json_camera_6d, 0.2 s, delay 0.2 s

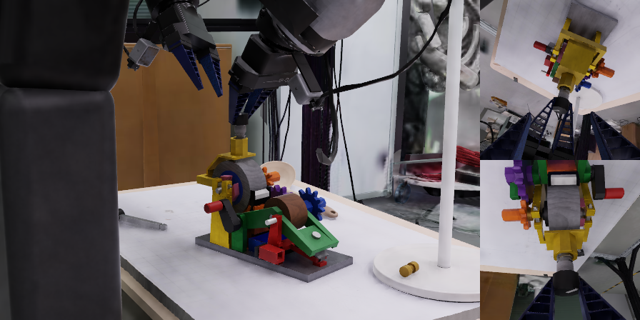R 0 -67 1131, -33 79 51, -70 15 -69, 26. L -53 -119 1162, 32 91 -25, 45 8 89, 65. Camera 385, 0 -98 -21
{"right": {"position": [0.000, -0.067, 1.131], "rotation": [0.628, 0.590, -0.507, -0.703, 0.152, -0.695], "gripper": 0.026}, "left": {"position": [-0.053, -0.119, 1.162], "rotation": [-0.833, 0.398, 0.384, 0.449, 0.081, 0.890], "gripper": 0.065}}

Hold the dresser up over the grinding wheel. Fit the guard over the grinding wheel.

{"right": {"position": [-0.002, -0.066, 1.130], "rotation": [0.627, 0.591, -0.507, -0.704, 0.150, -0.694], "gripper": 0.000}, "left": {"position": [-0.053, -0.119, 1.162], "rotation": [-0.833, 0.398, 0.384, 0.449, 0.081, 0.890], "gripper": 0.066}}
